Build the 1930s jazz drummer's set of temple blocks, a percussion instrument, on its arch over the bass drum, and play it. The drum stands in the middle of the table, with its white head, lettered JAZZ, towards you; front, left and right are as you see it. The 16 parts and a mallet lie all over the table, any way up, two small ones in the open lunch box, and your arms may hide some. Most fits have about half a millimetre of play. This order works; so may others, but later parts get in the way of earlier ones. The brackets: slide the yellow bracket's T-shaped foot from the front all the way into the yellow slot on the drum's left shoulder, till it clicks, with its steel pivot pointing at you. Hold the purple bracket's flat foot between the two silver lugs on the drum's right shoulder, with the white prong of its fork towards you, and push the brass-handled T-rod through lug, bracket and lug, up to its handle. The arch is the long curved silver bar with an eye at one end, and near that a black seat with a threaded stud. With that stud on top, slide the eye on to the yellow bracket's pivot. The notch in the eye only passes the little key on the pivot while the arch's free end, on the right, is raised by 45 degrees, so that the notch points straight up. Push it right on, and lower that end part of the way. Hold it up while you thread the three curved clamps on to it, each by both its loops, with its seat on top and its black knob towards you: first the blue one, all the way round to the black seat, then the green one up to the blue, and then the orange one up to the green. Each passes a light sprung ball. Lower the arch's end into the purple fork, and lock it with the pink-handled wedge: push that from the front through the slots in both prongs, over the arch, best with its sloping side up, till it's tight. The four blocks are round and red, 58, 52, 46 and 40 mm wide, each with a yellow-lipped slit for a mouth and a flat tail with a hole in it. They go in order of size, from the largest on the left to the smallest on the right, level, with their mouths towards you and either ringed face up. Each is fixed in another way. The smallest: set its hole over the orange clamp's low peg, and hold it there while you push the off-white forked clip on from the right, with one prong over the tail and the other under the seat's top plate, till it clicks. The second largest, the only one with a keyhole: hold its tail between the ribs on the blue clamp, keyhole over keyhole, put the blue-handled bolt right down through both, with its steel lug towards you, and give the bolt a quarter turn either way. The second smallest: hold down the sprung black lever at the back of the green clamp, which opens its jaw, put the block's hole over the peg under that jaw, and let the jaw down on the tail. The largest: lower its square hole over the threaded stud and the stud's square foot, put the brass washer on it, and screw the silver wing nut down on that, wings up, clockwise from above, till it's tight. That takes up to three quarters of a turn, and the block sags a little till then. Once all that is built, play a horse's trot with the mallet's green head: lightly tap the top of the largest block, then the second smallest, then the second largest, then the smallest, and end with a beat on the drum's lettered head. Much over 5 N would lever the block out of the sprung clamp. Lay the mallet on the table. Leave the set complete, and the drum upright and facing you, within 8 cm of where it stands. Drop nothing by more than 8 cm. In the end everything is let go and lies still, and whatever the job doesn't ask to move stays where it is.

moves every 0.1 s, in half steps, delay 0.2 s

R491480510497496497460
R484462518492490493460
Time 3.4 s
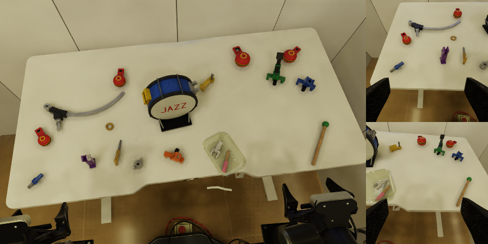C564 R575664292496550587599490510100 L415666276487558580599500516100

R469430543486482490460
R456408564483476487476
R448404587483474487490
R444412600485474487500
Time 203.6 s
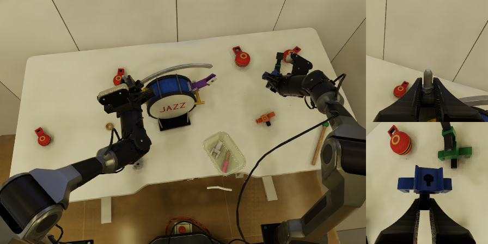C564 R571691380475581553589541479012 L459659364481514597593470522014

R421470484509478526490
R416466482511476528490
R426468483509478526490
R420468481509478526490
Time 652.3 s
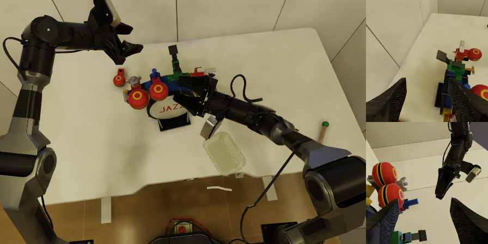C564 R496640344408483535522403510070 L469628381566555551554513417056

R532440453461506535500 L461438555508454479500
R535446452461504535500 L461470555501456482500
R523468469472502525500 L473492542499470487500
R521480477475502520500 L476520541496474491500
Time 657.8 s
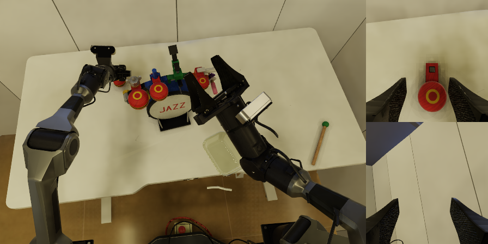C564 R509603335449449569572518567070 L437701402502577564600498499056

R493508504 L501494502
R493508504 L499496502
R495506503 L499496502
L499496502
L499496502
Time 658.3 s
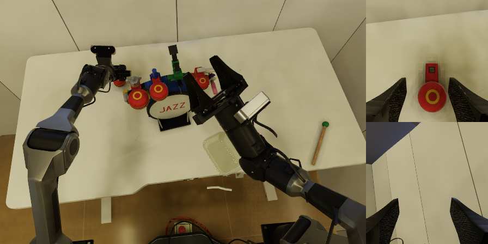C564 R508604336448450570572518567070 L438701402502577564600498499056

L499496502
L499496502
L499496502
L499496502
hold
L504504507
L506512514
L510522524
L513530527502502501500
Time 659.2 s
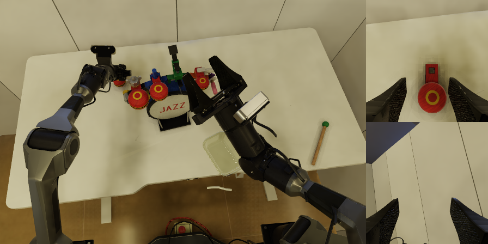C564 R508604336448451570572518567070 L438702403502576564600498499056

L511526518
L506524516
L503518518
L502512515
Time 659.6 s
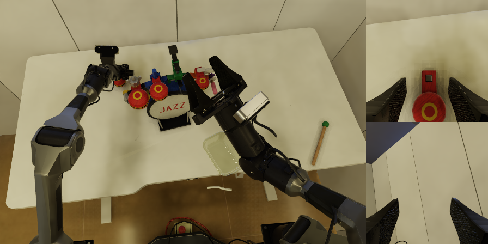C564 R508604336448451570572518567070 L439706406502576565600498498056

L501514511
L502514509
L499516510
L498516506
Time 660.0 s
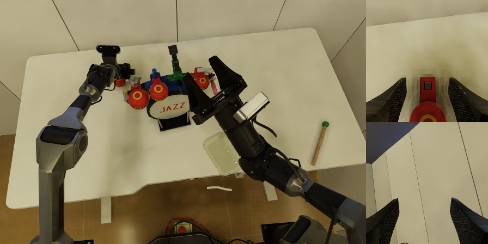C564 R508604336448451570572518567070 L440708409502575566600498498056

L498518506
L498518506
L498514501
L497510497
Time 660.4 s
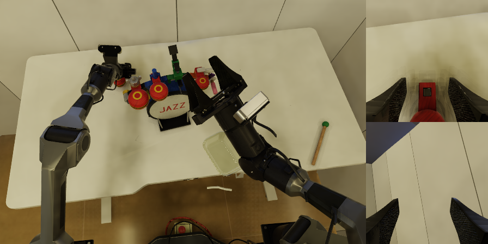C564 R508604336448451570572518567070 L440710411502575567600499498056

L497506495496498499460
L497504497496498499460
L497504497496498499460
L497504495496500499478
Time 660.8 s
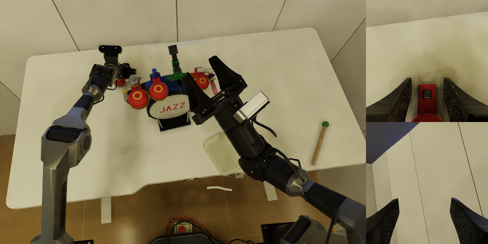C564 R508604336448451570572518567070 L440710412502575566600499498022

L497504495496498499479
L497506495496498499479
L497506495496498499479
L495506494
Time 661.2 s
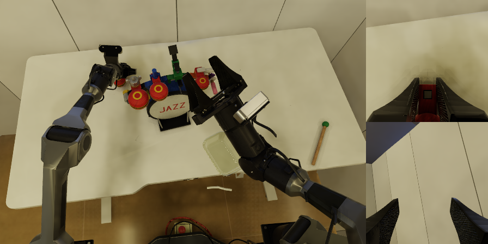C564 R508604336448451570572518567070 L440711412502575566600499497022

L497506495
L495506494
L497504495
L497504495
L497506495
L495506494
L497506495
L497506495
L497504495
L495506494
L497506495
L495506494
L495506494
L497504495
L495506494
L497506495
L497506495
L497506495
L495506494
L497506495
L497506495
L497504495
L497504495
L497506495
R506500495494500505500 L495496494
R513502491487498511500 L495488494
R525506484476496518500 L497462495
R536508475468496526500 L501434496499498498490
R539510474466496525500 L513410498502496492490
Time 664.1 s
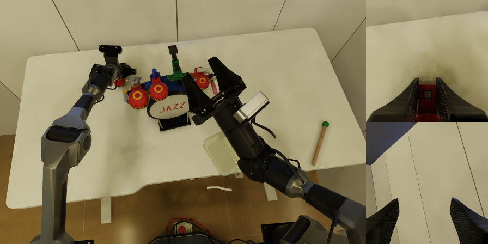C564 R509604335450452572571525566070 L440710411502576565600499498022

R538512478466496524500 L525396501506494487490
R532512482472496519500 L533404501506492485490
R528514481474496518500 L543410496507490483490
R528514481475496516500 L546412492506490481490
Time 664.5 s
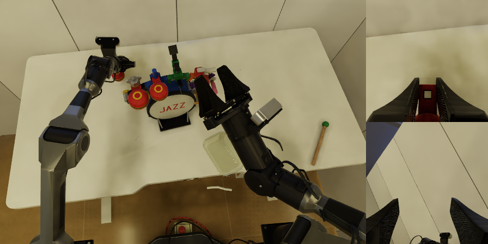C564 R515604331455459579563548561070 L442697412504575566600495500022

R529514479475498516500 L546410491506490479490
R521512485483498510500 L531432494504492485490
R521512485483498510500 L530430490504492485490
R523514484480498511500 L533426487505492483490
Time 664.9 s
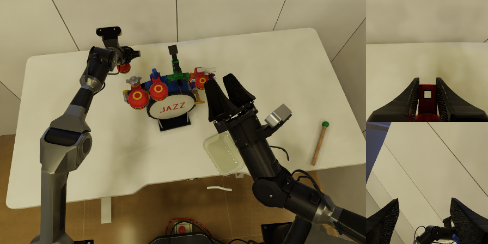C564 R518605329458465584556563554070 L449686411507572569599486505022

R526514481475498514500 L542414483506490479490
R528514481475498516500 L545404480507490477490
R528514481475496516500 L546400478507490477490
R529512479474496518500 L545404475505492476490
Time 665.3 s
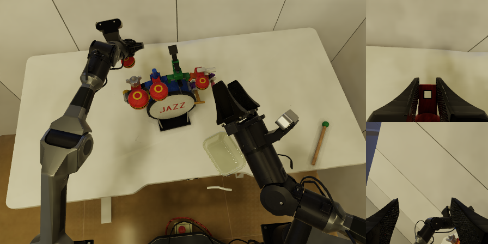C564 R522607327460472587549574546070 L454676410509569571597477510022

R527510479474496518500 L542406470505492476490
R529508479474496518500 L540410468503492476490
R531502480476498518500 L539410465503492476490
R533500480478498519500 L538410463503492474490
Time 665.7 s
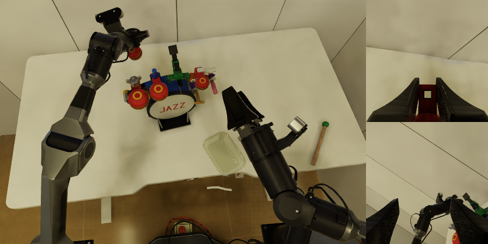C564 R525609323460483590539586534070 L461662407514566574593466513022

R535498481478498519500 L539410459503492474490
R534500483478498519500 L537410459503492474490
R534500483476498518500 L536410454503494474490
R534502483476500518500 L533412451503494474490
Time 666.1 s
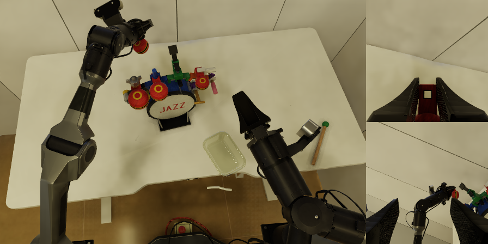C564 R530610320459491591528594521070 L468650402518562576587454517022

R534502483476500518500 L533414451501494473490
R520500489477498521500 L534420447500494473490
R504500493481494524500 L533426443498494472490
R493498496483494524500 L531432449497494474490
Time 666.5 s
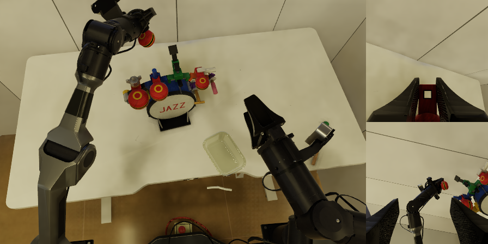C564 R534611318459500591516598507070 L473636395524558578579442519022

R464502508484490527500 L537448450495494474490
R440504520484486527500 L541468451490494470490
R428508525487484523500 L541486458489494472490
R427518531483484522500 L544490456488492469490
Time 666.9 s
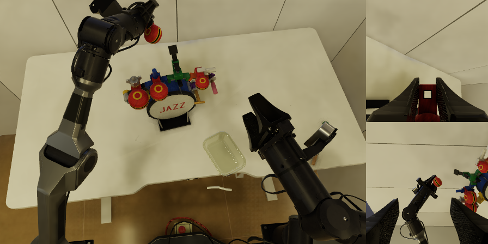C564 R531611319457503590501600496070 L479628388528556578569432524022

R429526538479484523500 L548490456489490468490
R440524535482486520500 L543490460490492470490
R446532536478486519500 L541496451490490468490
R450540542474488519500 L541500445489490466490
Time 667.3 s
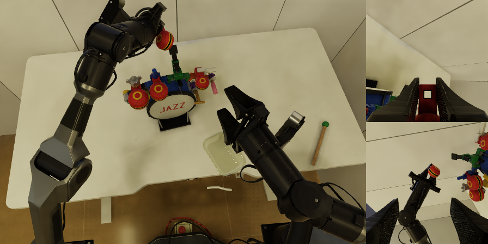C564 R519616325449508586488598483070 L487628380534557575556424533022

R462532537479490515500 L532496453490492470490
R471528529482490511500 L532500447490492470490
R478526525485492510500 L530506438486490469490
R485514516490494507500 L526504445489492472490
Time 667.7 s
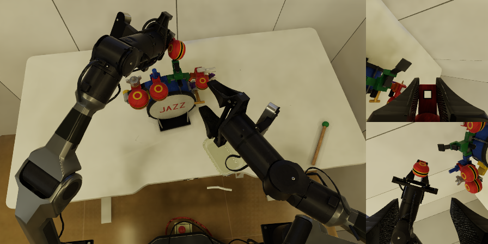C564 R512624332445516582480593469070 L493630372538557572542419542022

R491508510495496503500 L521504450491492474490
R495500503 L513504454492494479490
L513506456491494481490
L511504462492496483490
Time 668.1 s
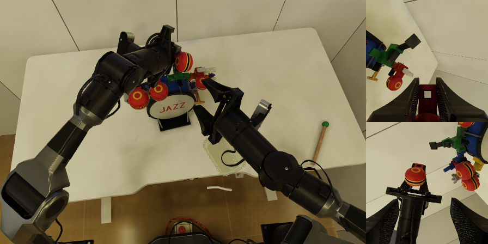C564 R511626334443518580478590464070 L497633363543557570527418551022

L509502469496496486490
L505500474497496489490
L504498478498498491490
L504498480498498491490
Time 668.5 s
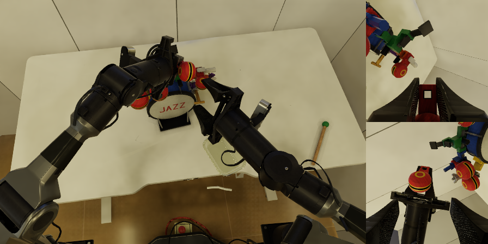C564 R511626334442518580478590464070 L499635357545557568519419556022

L503498482500498494490
L504498480498498493490
L504498480498498493490
L502496486
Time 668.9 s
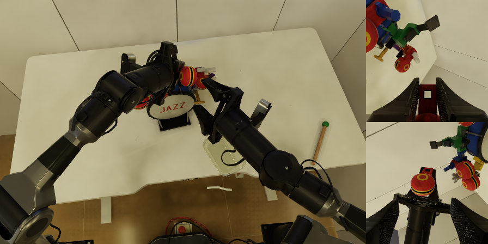C564 R511626334442518580478590464070 L500636355546557567515420558022

L500494492
L499492496
L499492498
L499492498
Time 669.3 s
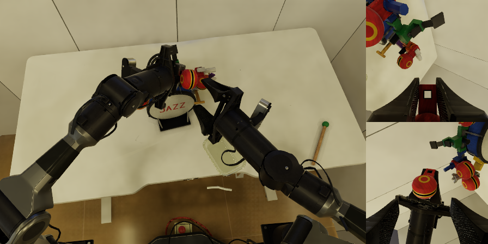C564 R511626334442518580478591464070 L500637353547558567513420559022

L499492498
L499492498
L499492498
L501494498
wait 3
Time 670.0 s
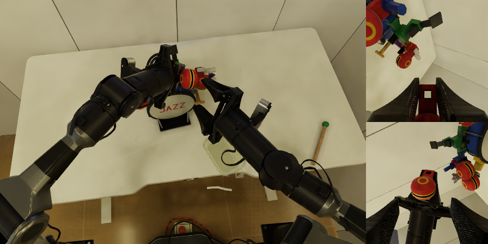C564 R510626334442518580478591464070 L500636353547557568513420558022

hold
R495500509502500501506
R488500519502500501506
R478502531
R472502538
R479502529499498502500
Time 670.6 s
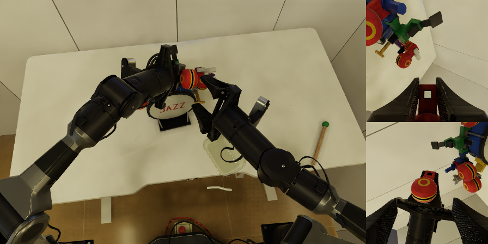C564 R509626337442517580479591465075 L500636353547557568513420558022

R483500524
R483500522
R486500519
R489500518
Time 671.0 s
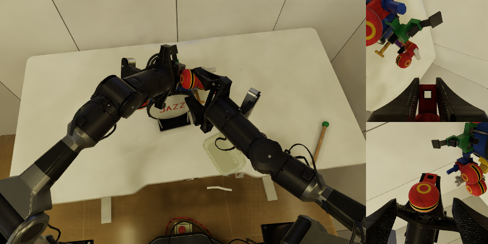C564 R505626341441517579480591465075 L500636353547557568513420558022

R492500514
R492500514
R492500512
R492500512
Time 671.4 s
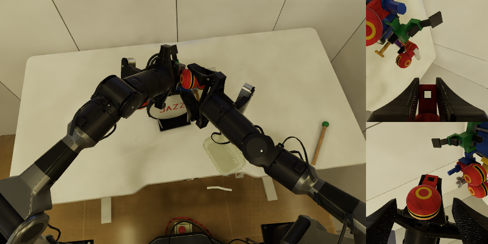C564 R503627344441518579480591465075 L500636353547557568513420558022

R492500514
R495500509
R498498506
R501498502501502502460
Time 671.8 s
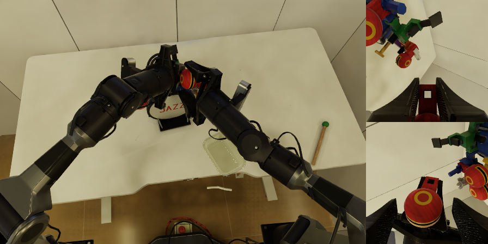C564 R501627346441518579480591464075 L500636353547557568513420558022

R502496501501502502460
R502498501499502504460
R502500501499502502460
R502500501499502502460
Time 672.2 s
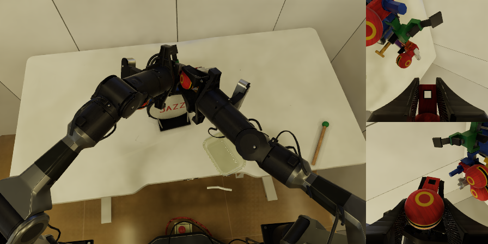C564 R501627346441517579480592465045 L500636353547557568513420558022

R502500501499502502460
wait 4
L500500500500500500516
L500500500500500500516
L500500500500500500512
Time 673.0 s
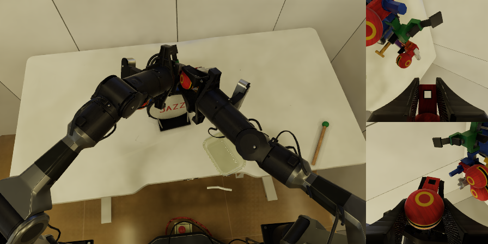C564 R501627346441517579480592465045 L500636353547557568513420558023

hold
hold
hold
hold
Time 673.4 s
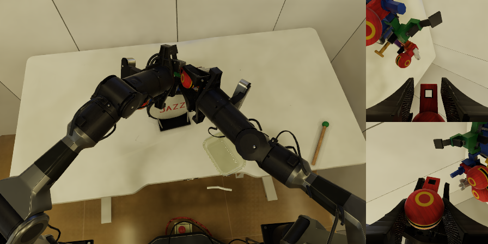C564 R501627347441517579479591465045 L500635353547556568513419558036

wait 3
R500506500504498493490 L488496497
R499508502508496486490 L476494495
R499516504514494473490 L459488490500502500464
R496522507519492462490 L445484488499502502464
R497528510523490455490 L446474493504506507479
R497530510524490453490 L454468493506512514500
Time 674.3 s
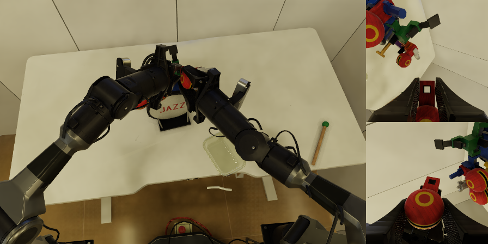C564 R501628347441518579489595470045 L495633351548555568513419557001

R498530508524490453490 L468464497510520524500
R498530508525490451490 L479456500514524529500
R497530510525488451490 L482448503516528532500
R499530510525488451490 L486454506515528534500
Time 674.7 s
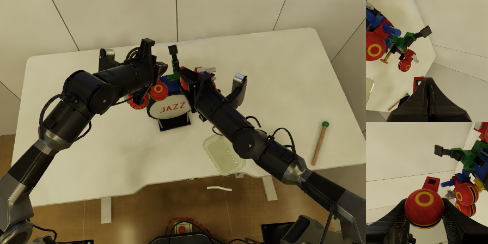C564 R500632348442522578514598483045 L489625351549555568526417549000

R499530510524490453490 L487464509513530535500
R499528510526490451490 L487470509513530535500
R499528510526490451490 L495496524515530535500
R499528510524490453490 L506522537515530534500
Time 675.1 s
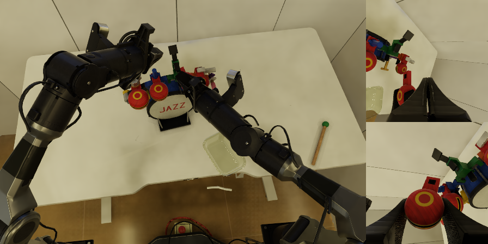C564 R500637349443526578539592498045 L487615352550556566547419533000

R501526511523492457490 L515552550514528529500
R502524509522492460490 L521570558513526527500
R502518509518494468490 L520564554511522520500
R502518509518494468490 L521566558511522518500
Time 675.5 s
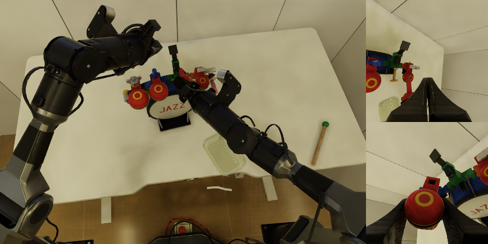C564 R499641350445529578559580512045 L488619359551559563565426517000

R503518511518494468490 L520570560513522518500
R502514509517496470490 L519564556511520518500
R502514509519496470490 L519566557511520518500
R502514509520494468490 L520566560513522518500
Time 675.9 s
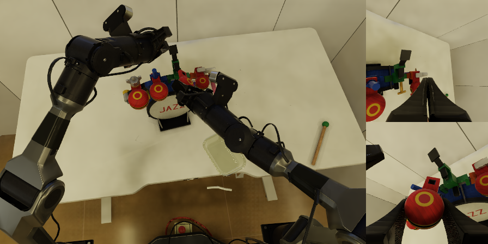C564 R499645351447532578571567521045 L491629367552560561574433503000

R500514508517494470490 L519554556514520517500
R498518508521492464490 L515548550513518514500
R500520508521492462490 L513540543511516512500
R500514506517494471490 L508526531508510507500
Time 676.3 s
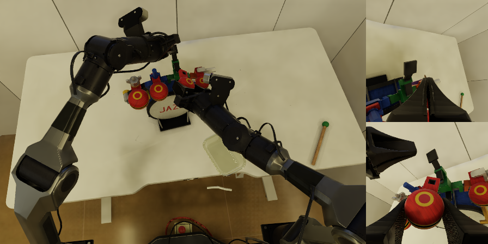C564 R499648353450533580580553529045 L494640376553562559580441490000

R498514506520494468490 L503512520506506502500
R498518508521492462490 L501502511
R498522508525492457490 L500498508
R498524508525490457490 L498500508
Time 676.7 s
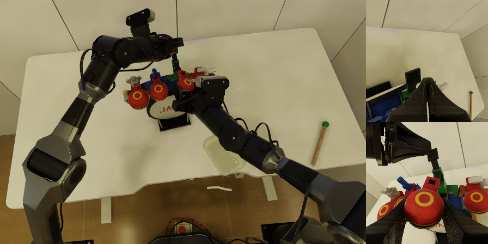C564 R499650354452533581586535537045 L495643379553562558582445484000

R498516506517494470490 L498500508
R498512506516494473490 L498500508
R498510508516494473490 L498500508
R500512508516494473490 L498500508
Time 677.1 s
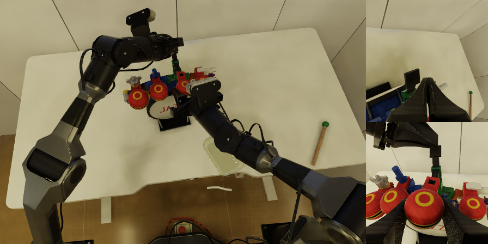C564 R498654355455534582589514543045 L495643379554561558582445483000

R497512512514494475490 L498502508
R496510513512496481490 L498502508
R495504509510496488490 L498504508
R498494508508498494490 L498504508
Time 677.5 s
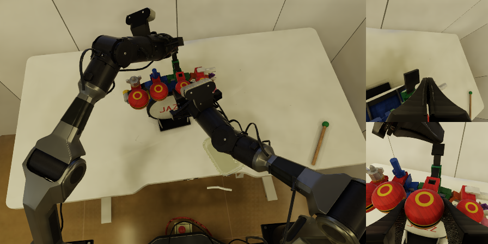C564 R498658356457535583589500546045 L495643379554561558581444483000

R498490506 L498504508
R499492504 L498504508
R499492504 L498504508
R499492504 L498504508
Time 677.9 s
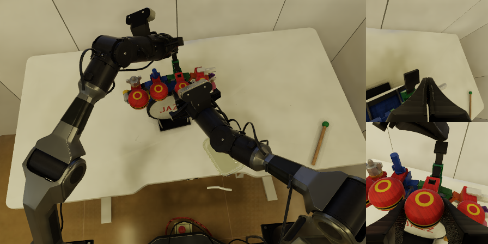C564 R498658356457535583588496547045 L495643379554561558581444483000

R499492504 L498504508
R497492503 L498502506
R498490501 L499500504
R499490502
R499490504
